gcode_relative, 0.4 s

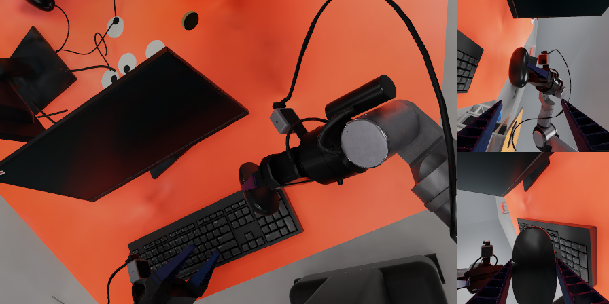R 302 -18 145, 4 88 -47, 0 -47 -88, 60. L 205 93 208, 64 -74 -19, 27 -2 96, 88. Camera 233 -282 862, 18 39 -90, -24 -88 -42

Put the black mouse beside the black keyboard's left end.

T1 G91 G1 X-11.2 Y33.3 Z27.3 A19.4 B10.4 C-5.0 S39.8
T2 G91 G1 X0.0 Y0.0 Z0.0 A0.0 B0.0 C0.0 S87.8
